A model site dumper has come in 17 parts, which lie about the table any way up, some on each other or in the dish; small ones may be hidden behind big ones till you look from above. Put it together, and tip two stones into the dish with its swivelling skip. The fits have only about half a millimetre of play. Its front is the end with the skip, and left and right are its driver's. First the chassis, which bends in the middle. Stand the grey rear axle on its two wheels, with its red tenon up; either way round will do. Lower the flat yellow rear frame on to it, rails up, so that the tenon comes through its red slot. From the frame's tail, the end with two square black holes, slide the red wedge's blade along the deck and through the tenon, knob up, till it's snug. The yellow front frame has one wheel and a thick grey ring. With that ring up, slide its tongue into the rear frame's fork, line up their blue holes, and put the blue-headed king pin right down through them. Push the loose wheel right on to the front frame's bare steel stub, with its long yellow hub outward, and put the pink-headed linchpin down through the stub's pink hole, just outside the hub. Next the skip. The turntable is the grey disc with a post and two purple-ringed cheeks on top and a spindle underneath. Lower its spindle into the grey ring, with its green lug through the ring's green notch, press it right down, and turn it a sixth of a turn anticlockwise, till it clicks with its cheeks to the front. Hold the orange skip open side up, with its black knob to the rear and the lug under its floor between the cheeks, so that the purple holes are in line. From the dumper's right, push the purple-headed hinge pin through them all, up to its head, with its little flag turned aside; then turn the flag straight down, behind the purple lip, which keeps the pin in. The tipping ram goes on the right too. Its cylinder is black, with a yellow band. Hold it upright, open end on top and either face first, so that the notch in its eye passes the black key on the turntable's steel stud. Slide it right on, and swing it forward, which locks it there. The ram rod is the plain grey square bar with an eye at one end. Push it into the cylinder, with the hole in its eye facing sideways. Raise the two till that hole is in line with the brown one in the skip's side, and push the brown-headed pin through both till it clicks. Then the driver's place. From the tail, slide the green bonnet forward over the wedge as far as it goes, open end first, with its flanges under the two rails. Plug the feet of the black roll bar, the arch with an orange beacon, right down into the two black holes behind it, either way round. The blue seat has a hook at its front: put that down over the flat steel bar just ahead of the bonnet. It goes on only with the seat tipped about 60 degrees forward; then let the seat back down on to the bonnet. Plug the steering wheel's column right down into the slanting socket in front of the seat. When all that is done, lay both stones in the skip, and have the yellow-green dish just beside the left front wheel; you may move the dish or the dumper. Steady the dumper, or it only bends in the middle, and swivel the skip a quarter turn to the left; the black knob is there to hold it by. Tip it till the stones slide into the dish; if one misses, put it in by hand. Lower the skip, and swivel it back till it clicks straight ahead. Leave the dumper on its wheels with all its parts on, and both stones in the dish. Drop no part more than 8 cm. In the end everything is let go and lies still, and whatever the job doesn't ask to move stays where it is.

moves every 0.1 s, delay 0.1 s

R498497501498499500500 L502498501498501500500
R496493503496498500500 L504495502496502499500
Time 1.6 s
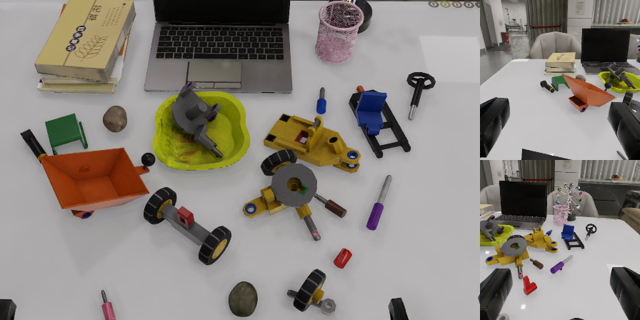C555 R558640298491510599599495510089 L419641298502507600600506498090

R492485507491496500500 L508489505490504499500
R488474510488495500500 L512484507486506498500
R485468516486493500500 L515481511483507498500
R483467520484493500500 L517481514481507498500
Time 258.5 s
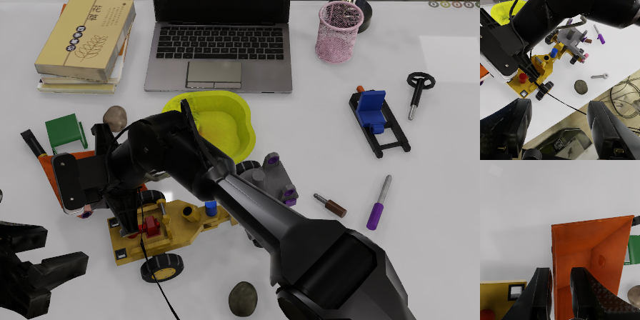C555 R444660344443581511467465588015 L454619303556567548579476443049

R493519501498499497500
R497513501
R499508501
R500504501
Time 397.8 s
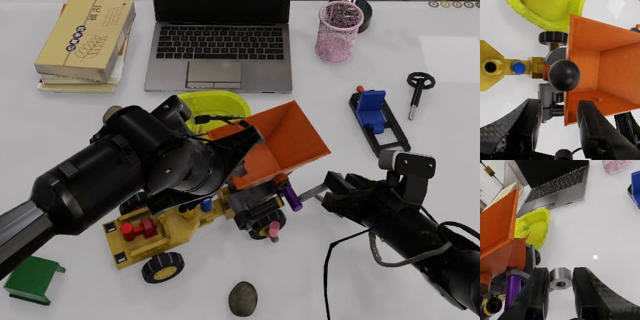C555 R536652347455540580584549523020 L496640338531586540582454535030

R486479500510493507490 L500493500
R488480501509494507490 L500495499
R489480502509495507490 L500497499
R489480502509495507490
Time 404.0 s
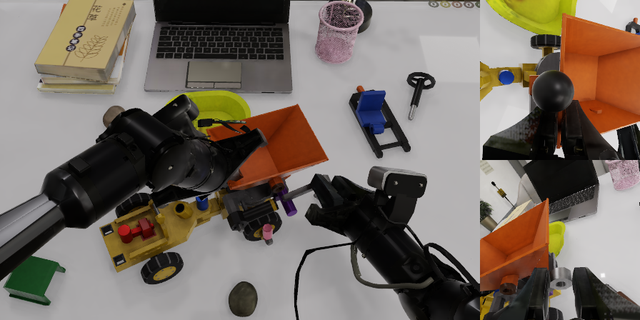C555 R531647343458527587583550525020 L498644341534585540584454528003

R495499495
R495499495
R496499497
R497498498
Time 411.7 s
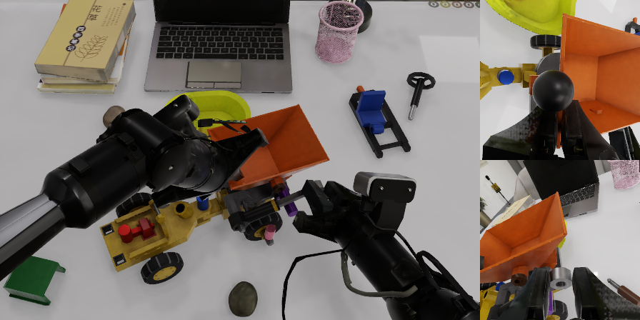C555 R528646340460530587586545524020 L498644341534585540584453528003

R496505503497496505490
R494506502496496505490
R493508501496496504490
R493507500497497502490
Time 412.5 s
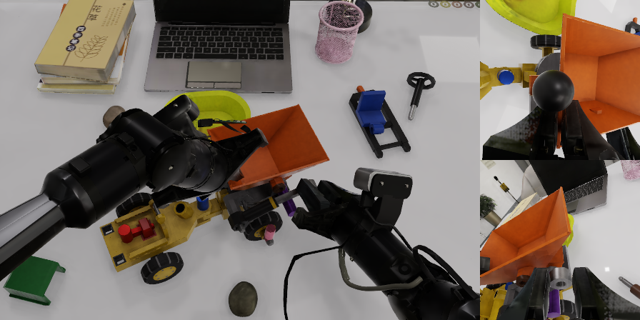C555 R526647341454529584581552526020 L498644341534585540584453528003

R497504500
R498504500
R498504500
R498504500
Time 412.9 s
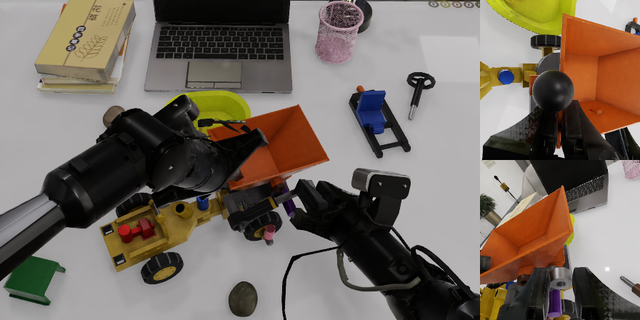C555 R525648341454529584581552526020 L498644341534585540584453528003

R498503500
hold
hold
hold
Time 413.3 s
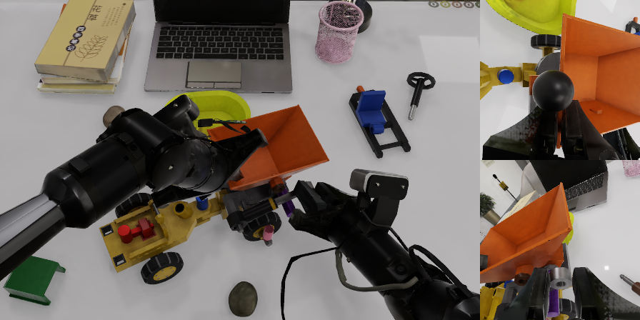C555 R525648341454530584582552526020 L498644341534585540584454528003

hold
R499500499500501500490
R498500498
R498501497500502501490
R498501497500503501490
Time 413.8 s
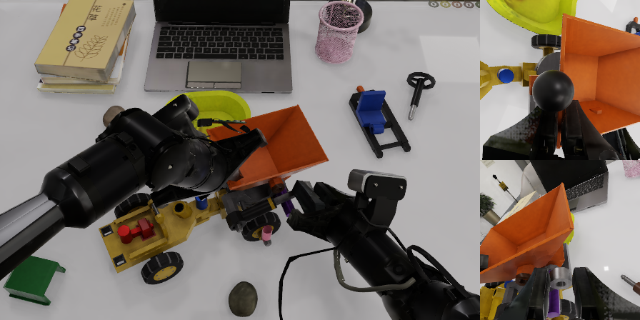C555 R524648341455530584582551525020 L497644341534585540584454528003

R499501497
R499501498
hold
hold
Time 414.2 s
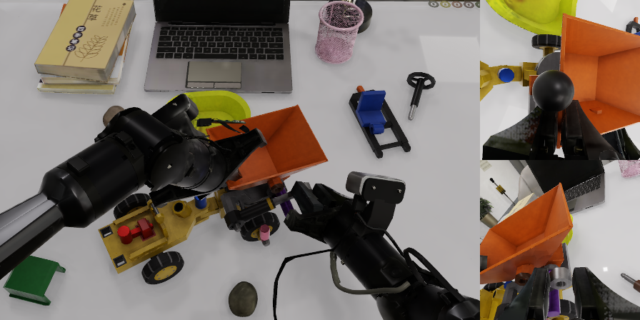C555 R524649341457530585582552523020 L497644341534585540585454527003

R499500498
hold
hold
hold
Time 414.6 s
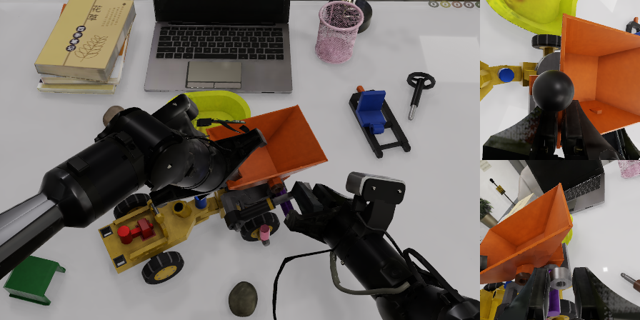C555 R524649340457530585582552523020 L497644341534585540585454527003

R500500499500500500514
R500500499500500500509
R500500499500500500506
R502501500
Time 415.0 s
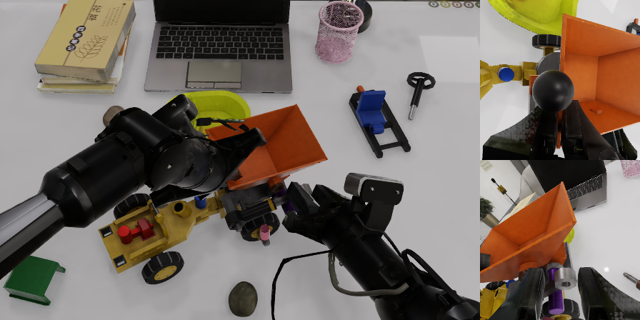C555 R523648340456529585582552524029 L497644341534585540584454529003

R503501500
R503501500
R502501500
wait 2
R503499496
R505498492
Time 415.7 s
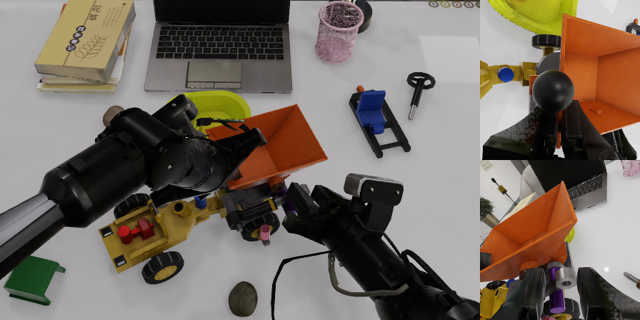C555 R523648340456529585582552524028 L497644341534585540584453528003

R508496487
R509496485
R509497486
R507499488
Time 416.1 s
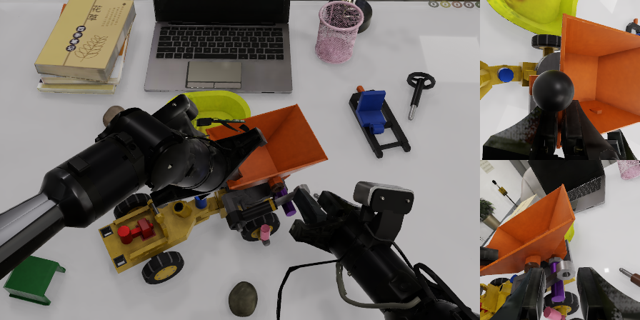C555 R525646336457528586582552524028 L497644341534585540584453528003

R506500490
R504501494
R503502495
R504502495
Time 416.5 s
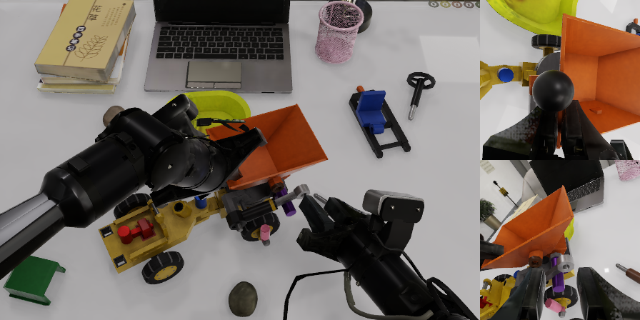C555 R527645333457528586582552524028 L497644341534585540584454528003

R505502493
R505502493
R503503496
R502504498
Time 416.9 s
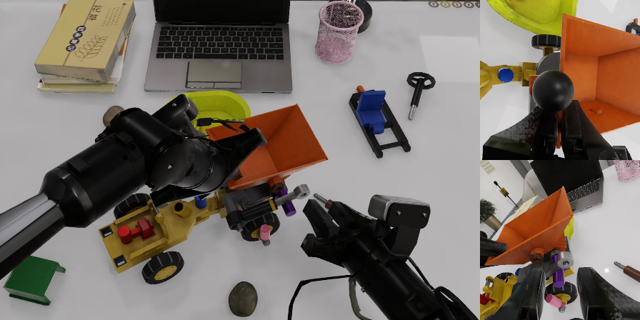C555 R528644331457528586582552524028 L497644341534585540584454528003

R501504500
R501504500
R501505500
R501504500
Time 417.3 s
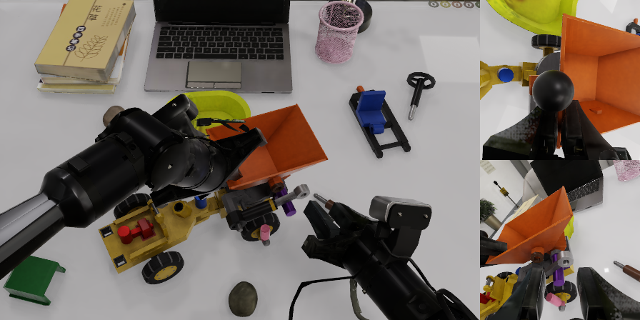C555 R528644330457528586582552524028 L497644341534585540584454528003

R501504501
R501503501
R500502501
R500502500
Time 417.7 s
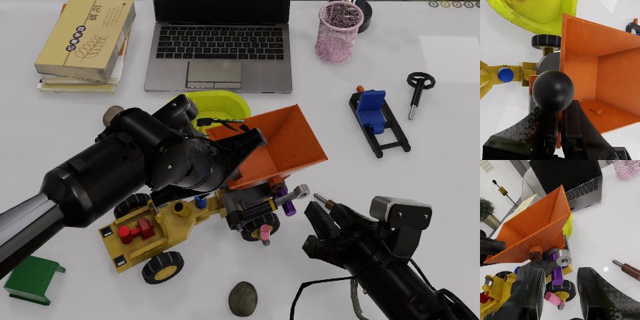C555 R528645330457529585582552524028 L497644341534585540584454528003

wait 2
R503500504499501498500
R507498507499502495500
R515494513499504489514
R521490517500506485514
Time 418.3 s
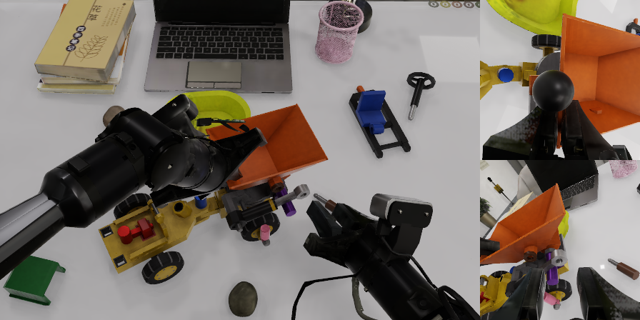C555 R530646332460533585585549521034 L497644341534585540584454528003

R525486517499506482508
R526483516498507481500
R525485512495505482500
R523489509494503483500
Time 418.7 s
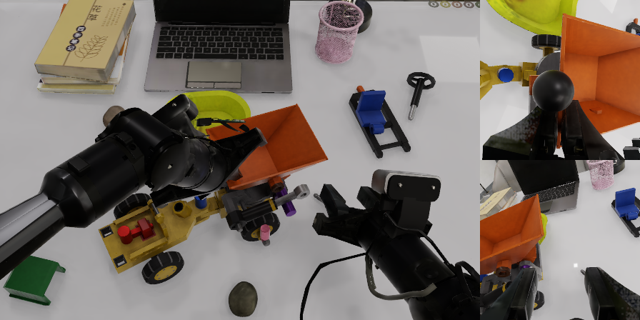C555 R538643337473543586594530514042 L497644341534585540584454528003

R520499506492500484500
R517506505492498484500
R514515504491496484500
R513522505489495484500
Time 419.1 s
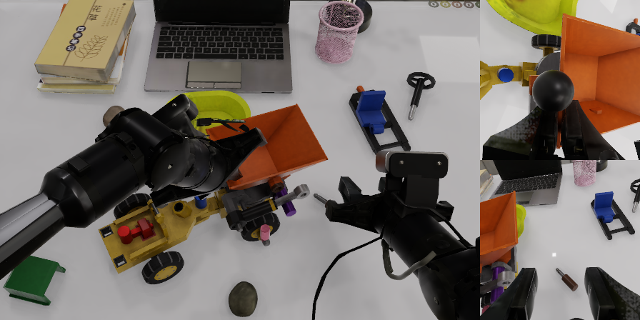C555 R543643339481553582598518512042 L497644341534585540584454528003

R512525504488493484500
R511526503488491485500
R508525501488489488500
R506525500487489491500
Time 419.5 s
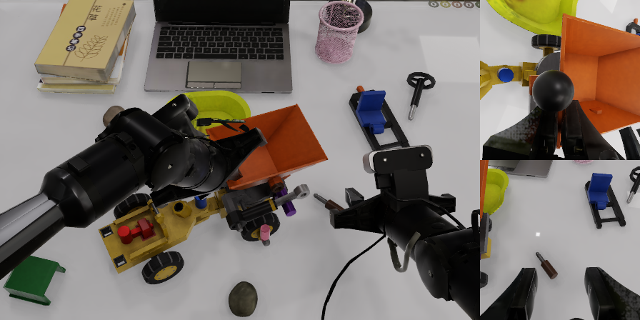C555 R547652341486567573598501518042 L497644341534585540584454528003

R502523500488487493500
R500522499488486494500
R497520498489485495500
R495519498490484497500
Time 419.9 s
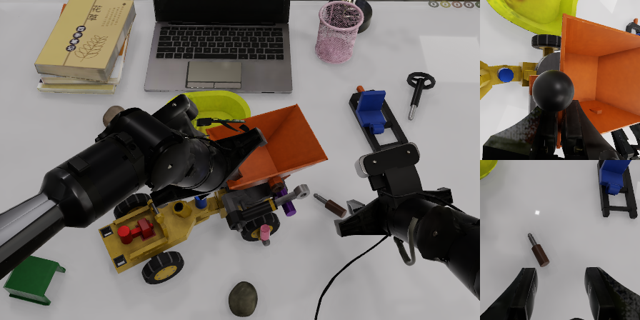C555 R549660342484576562595495532042 L497644341534585540584454528003

R492517497491484499500
R491515497492484501500
R489512497493484502500
R487510497494484504500
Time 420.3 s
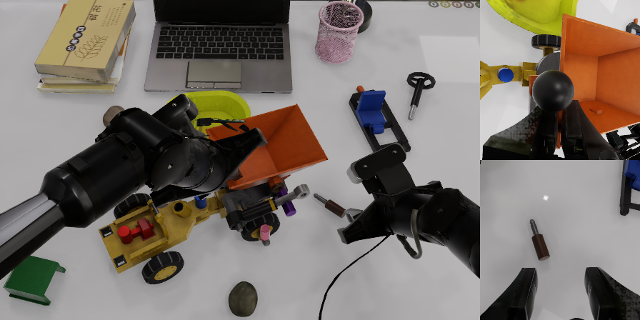C555 R549667343478582553588493547042 L497644341534585540584454528003

R486508497495485505500
R485506497496486506500
R485501495497490506500
R484499495498490507500
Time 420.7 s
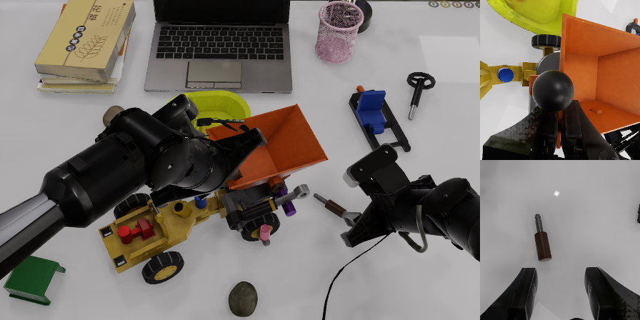C555 R548671344472584548581493559042 L497644341534585540584454528003

R483499496498489508500
R484498495498490508500
R483497495498490508500
R482495496498489509500
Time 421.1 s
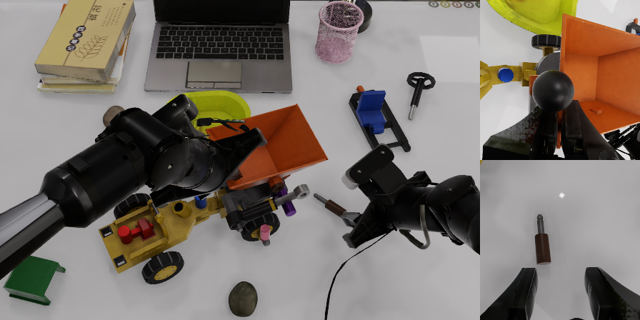C555 R548673346469583546576493564042 L497644341534585540584454528003

R482495496499490509500
R482494495499491509500
R483492493498494509500
R483491492498495509500
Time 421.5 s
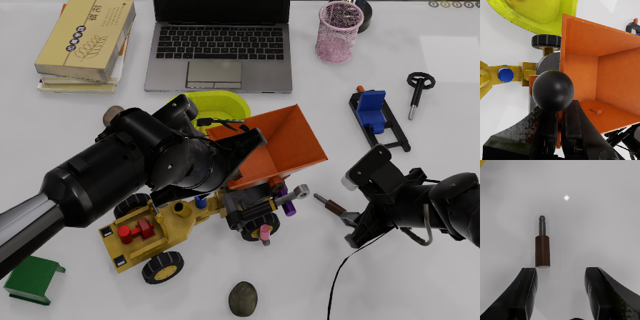C555 R547674347465583544572493569042 L497644341534585540584454528003

R483490491497496509500
R483490491497496508500
R483491491497497508500
R485492492498497507500
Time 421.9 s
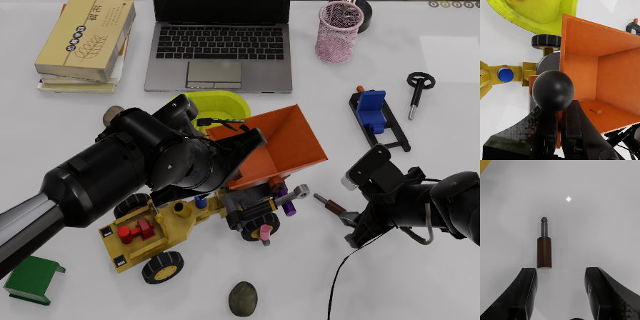C555 R547674347463582543571494571042 L497644341534585540584454528003

R488492493499497506500
R491494495499498504500
R494497496499498502500
R497500497
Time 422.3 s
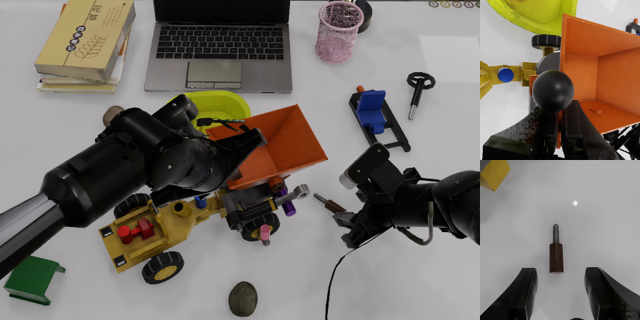C555 R544672346458581542570499572042 L497644341534585540584454528003

R499500498
hold
hold
hold
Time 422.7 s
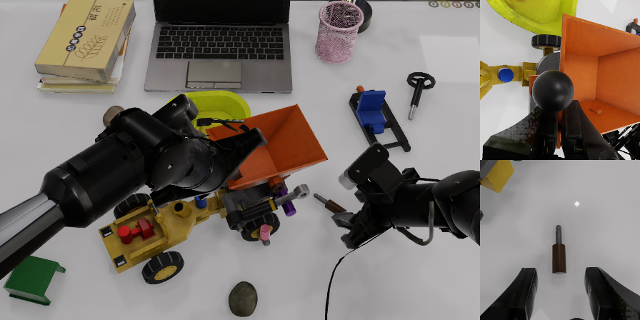C555 R543671345458580541569500572042 L497644341534585540584454528003

R498505501500500500500
R497508503501500501500
R494514505
R492521508501500502500
R492522508
R493520507
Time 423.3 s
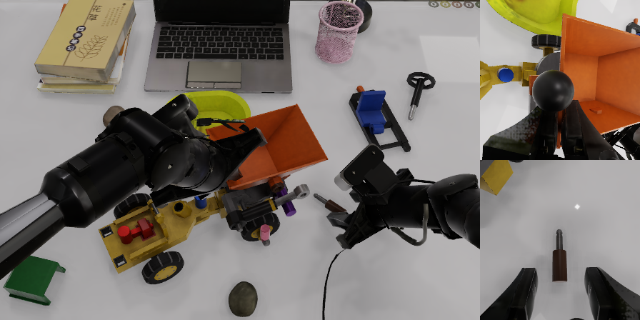C555 R542674347456579542569500572042 L497644341534585540584454528003

R496514505
R497510504
R498506502
R499504502
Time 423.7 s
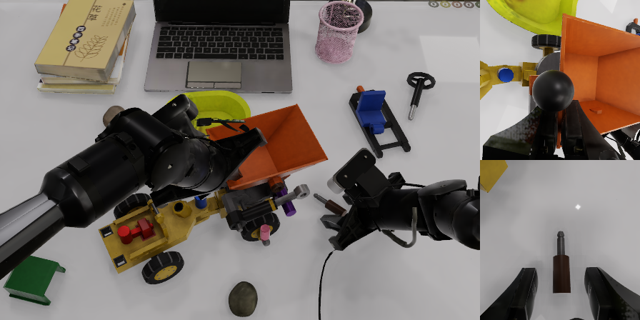C555 R540678348456579542569500572042 L497644341534585540584454528003

R499503502500500500460
R499503501500500500460
R499503501500500500474
R500502501500500500486
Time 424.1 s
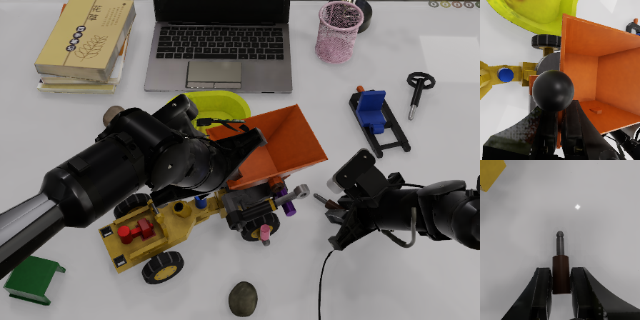C555 R540679348456579543569500572015 L497644341534585540584454528003

R500502501499500500486
R500502500499500500486
hold
R500501499
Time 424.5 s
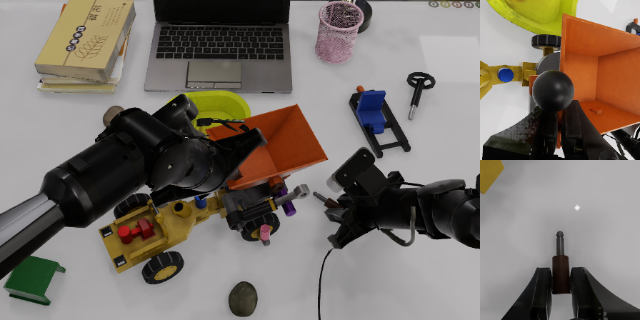C555 R540679349456579543569500572015 L497644341534585540584454528003

R500492498
R500483498
R500476498
R499469499
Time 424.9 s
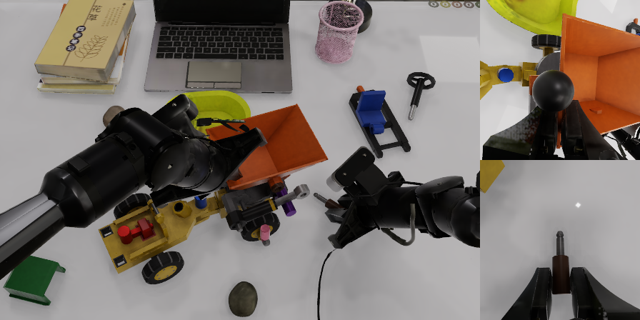C555 R540678348456580541570501572015 L497644341534585540584454528003

R498474501
R499482501
R500489502
R500491502
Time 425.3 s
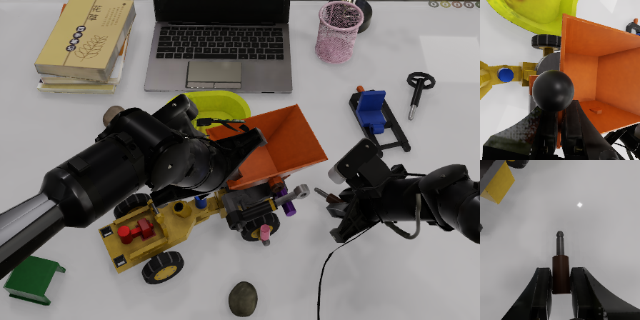C555 R540673348456580540569502572015 L497644341534585540584454528003

R500491503503500500490
R500491503503500500490
R500492503
R500494502
